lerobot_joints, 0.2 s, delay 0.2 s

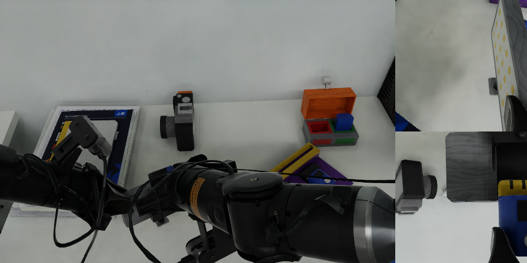R joints 63 100 -66 -62 22 -93, 285 92 176, 62 49 -61, -51 85 17, 33. L joints 0 82 -43 -55 53 86, 275 158 134, 22 -65 -73, -80 -55 24, 14. Camera 6 29 581, 67 3 -74, 0 -100 -4
{"right_j1.pos": 63.0, "right_j2.pos": 99.6, "right_j3.pos": -66.4, "right_j4.pos": -62.3, "right_j5.pos": 21.9, "right_j6.pos": -92.8, "right_grip.pos": 33, "left_j1.pos": 0.3, "left_j2.pos": 82.1, "left_j3.pos": -43.1, "left_j4.pos": -55.3, "left_j5.pos": 53.3, "left_j6.pos": 85.7, "left_grip.pos": 14}

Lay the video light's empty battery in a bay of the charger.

{"right_j1.pos": 58.8, "right_j2.pos": 96.9, "right_j3.pos": -62.3, "right_j4.pos": -52.6, "right_j5.pos": 21.6, "right_j6.pos": -86.1, "right_grip.pos": 22, "left_j1.pos": 0.3, "left_j2.pos": 82.1, "left_j3.pos": -43.1, "left_j4.pos": -55.3, "left_j5.pos": 53.3, "left_j6.pos": 85.7, "left_grip.pos": 0}
